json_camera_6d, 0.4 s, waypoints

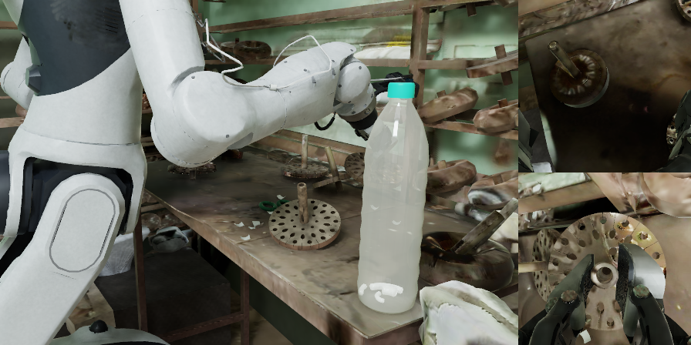R 262 -51 994, 51 49 71, 46 54 -71, 17. L -155 -227 1401, 79 52 32, 24 23 -94, 120. Camera 313, 0 -97 -23
{"right": {"position": [0.262, -0.051, 0.994], "rotation": [0.726, -0.686, -0.052, 0.458, 0.539, -0.707], "gripper": 0.017}, "left": {"position": [-0.155, -0.227, 1.401], "rotation": [0.567, -0.822, -0.056, 0.238, 0.228, -0.944], "gripper": 0.120}}

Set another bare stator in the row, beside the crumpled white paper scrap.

{"right": {"position": [0.270, -0.023, 0.997], "rotation": [0.734, -0.667, -0.128, 0.366, 0.547, -0.753], "gripper": 0.000}, "left": {"position": [-0.155, -0.227, 1.401], "rotation": [0.567, -0.822, -0.056, 0.238, 0.228, -0.944], "gripper": 0.120}}
